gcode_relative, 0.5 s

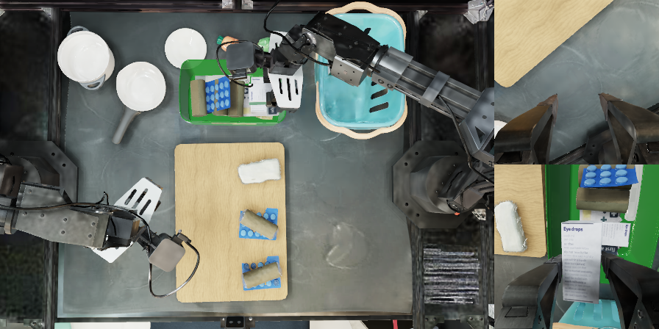R 188 -67 132, -21 28 -94, 98 6 -20, 38. L -53 182 152, -2 -2 -100, -82 57 1, 44. Camera 16 -9 868, 4 -2 -100, 0 -100 2

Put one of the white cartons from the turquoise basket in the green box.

T1 G91 G1 X-2.2 Y6.9 Z-39.6 A0.2 B0.0 C0.0 S34.9
T2 G91 G1 X0.0 Y0.0 Z0.0 A0.0 B0.0 C0.0 S42.8
